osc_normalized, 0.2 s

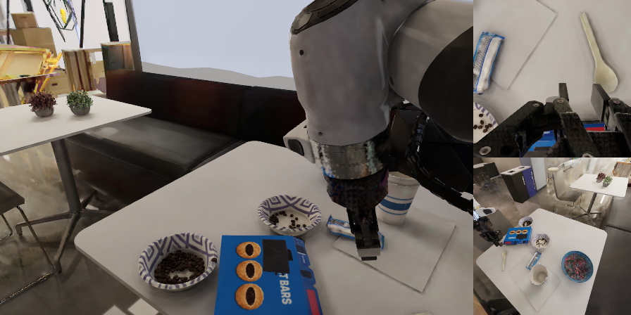R 378 101 138, -16 -32 -93, -42 88 -23, 30. Camera 324 506 445, 53 -74 -41, -81 -58 -1

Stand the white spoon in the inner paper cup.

[-0.015, 0.137, -0.123, 0.044, 0.209, 0.238, 0.31]
